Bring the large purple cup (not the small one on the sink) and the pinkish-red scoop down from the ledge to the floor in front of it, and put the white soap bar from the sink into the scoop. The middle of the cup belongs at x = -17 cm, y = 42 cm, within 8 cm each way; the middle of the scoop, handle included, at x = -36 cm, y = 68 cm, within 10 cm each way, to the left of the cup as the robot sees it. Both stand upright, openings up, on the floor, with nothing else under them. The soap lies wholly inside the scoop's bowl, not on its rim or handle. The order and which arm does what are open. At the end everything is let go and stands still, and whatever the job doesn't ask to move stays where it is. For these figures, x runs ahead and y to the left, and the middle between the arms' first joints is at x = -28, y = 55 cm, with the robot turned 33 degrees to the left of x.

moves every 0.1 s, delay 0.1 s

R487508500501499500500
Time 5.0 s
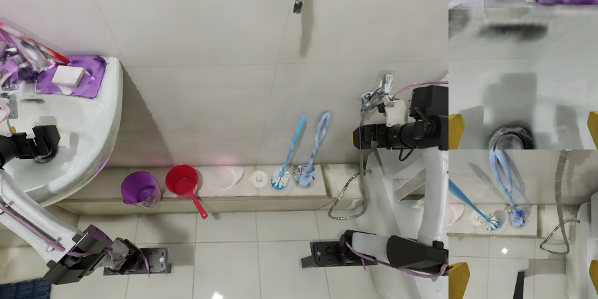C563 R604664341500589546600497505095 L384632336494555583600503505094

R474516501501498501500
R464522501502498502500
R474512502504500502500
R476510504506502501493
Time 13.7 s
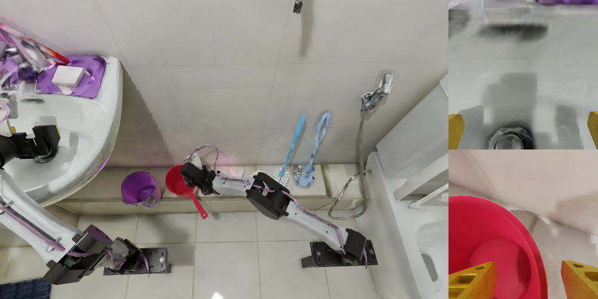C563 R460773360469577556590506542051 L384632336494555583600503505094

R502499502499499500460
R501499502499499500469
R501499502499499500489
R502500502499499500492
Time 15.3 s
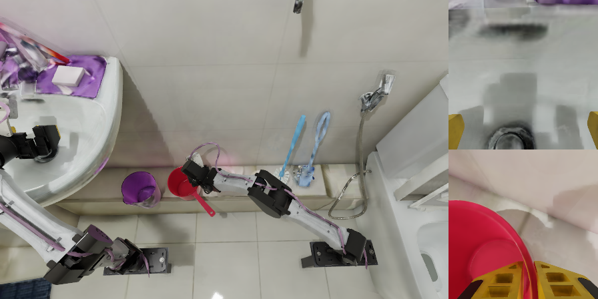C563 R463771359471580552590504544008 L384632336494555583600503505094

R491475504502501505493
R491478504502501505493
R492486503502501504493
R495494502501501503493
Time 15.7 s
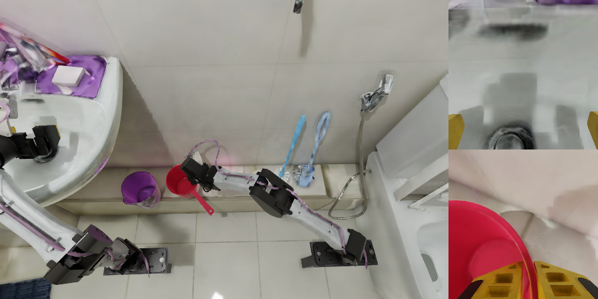C563 R462766360470579553590505544008 L384632336494555583600503505094

R496499501
R497499501
R497499501
R497499501
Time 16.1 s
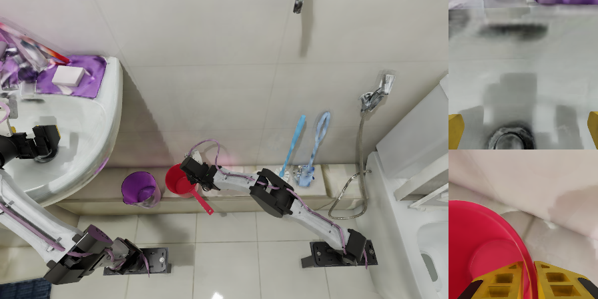C563 R462765360469579553590506544008 L384632336494555583600503505094

R498500501
hold
hold
R500502500
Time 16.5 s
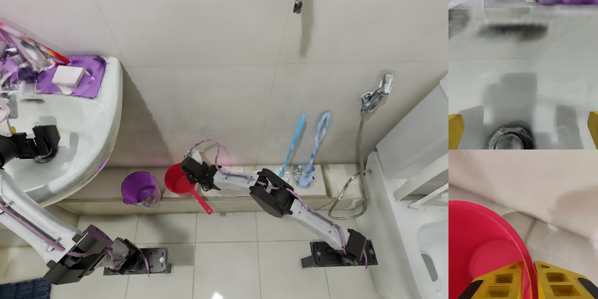C563 R461764360468578554590507543008 L384632336494555583600503505094

R501503500
R501503499
R501503499
R504503485
R508503471500502499493
R510503467
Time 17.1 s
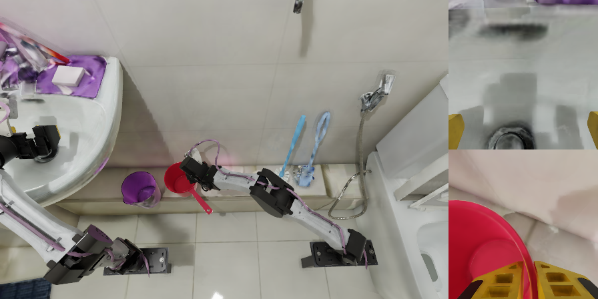C563 R462765360469578554590507542008 L384632336494555583600503505094

R506496460
R502488459501502503493
R505486458501503504493
R503486471502503504493
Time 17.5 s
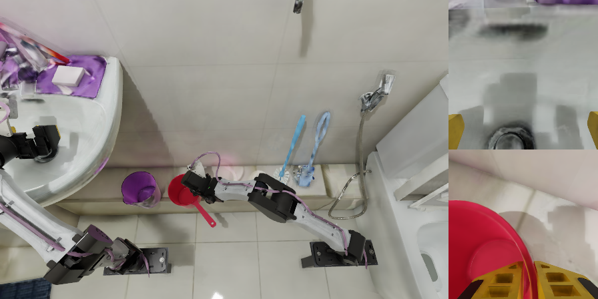C563 R465768347472580553591504542008 L384632336494555583600503505094

R505491471502504503493
R509496468501504502493
R515500461501505500493
R511499468500503500494
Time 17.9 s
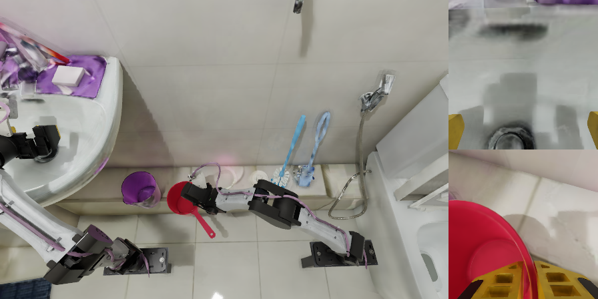C563 R467766337471578555592506540008 L384632336494555583600503505094

R510503468501503501494
R512507470501504501494
R517512466501505500494
R514509473501504500493
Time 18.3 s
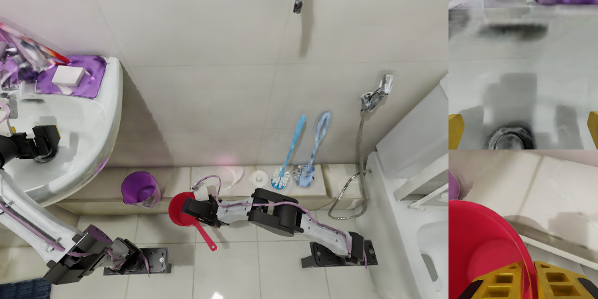C563 R469769326472578555592506538008 L384632336494555583600503505094

R514514474501504500494
R515519477501505500493
R519528476501505500494
R519528480501504498494
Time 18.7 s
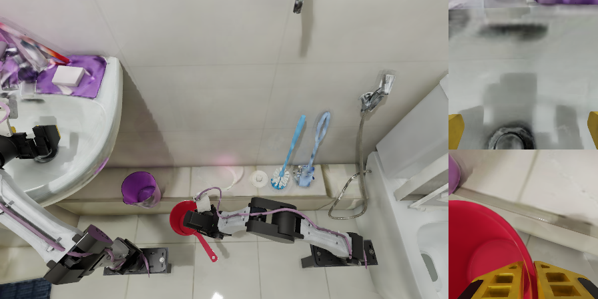C563 R470771317471577556593509535008 L384632336494555583600503505094

R523539480501503496494
R527550482501504494494
R532559481500504493494
R531551484500503493494
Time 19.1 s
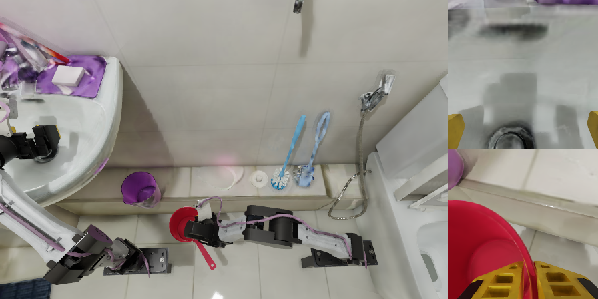C563 R470777312470576557594512533008 L384632336494555583600503505094

R530548483500503494494
R527545484501504495494
R528551481502504495494
R527545485501503494494
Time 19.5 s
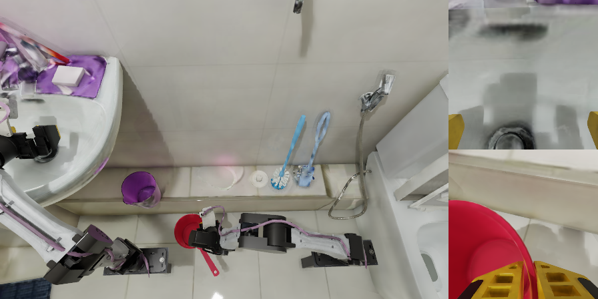C563 R473786307472577557594512531008 L384632336494555583600503505094

R528545485501503494494
R526543486502504495494
R525548484502504496494
R526541486502503495494
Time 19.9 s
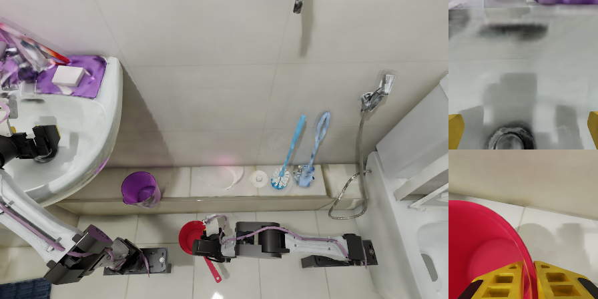C563 R477797302474578557595511529008 L384632336494555583600503505094

R530544486502503494494
R530544487502504494494
R529548486502504495494
R530539490502503493494
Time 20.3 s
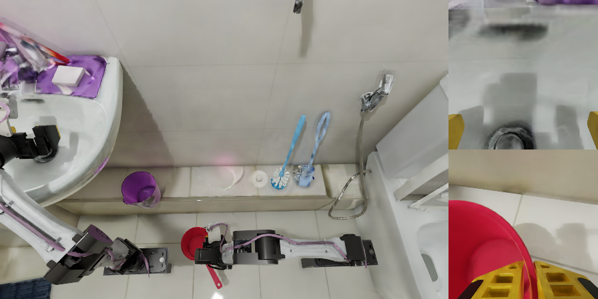C563 R478809296474577558596513527008 L384632336494555583600503505094

R531538493503502492494
R528536498503502492494
R526536500503502493494
R529533500503501492494
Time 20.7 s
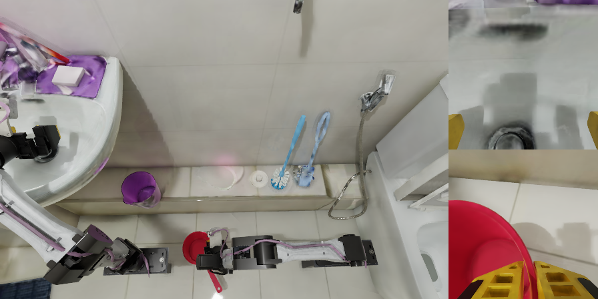C563 R479817293473577558596514525008 L384632336494555583600503505094

R532531500503501490494
R529528501503501491494
R527526501503501491494
R528526502503500491494
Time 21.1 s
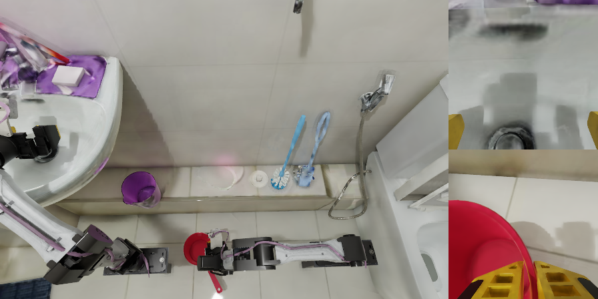C563 R479822293474577558596515524008 L384632336494555583600503505094

R530525502503500490494
R531526502503500490494
R530526502503500490494
R530525502503500490494
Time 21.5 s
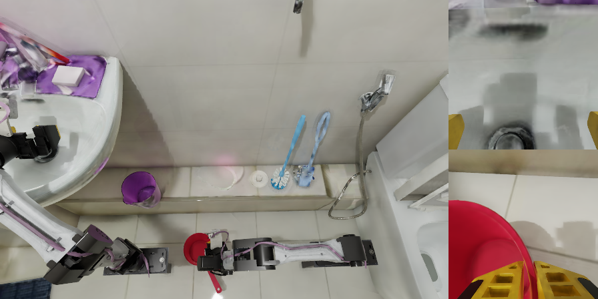C563 R479824293473577558596515524008 L384632336494555583600503505094

R530522502503500490494
R531519502503500490494
R530517502503500490494
R530517502503500490494
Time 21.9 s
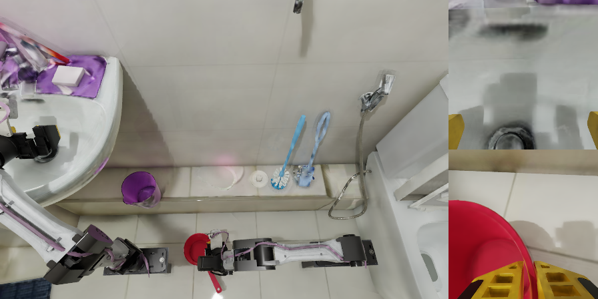C563 R479826293473577558596515524008 L384632336494555583600503505094

R530517502503500490540
R530517502503500490540
R528516501503500490540
R524514500502500491515
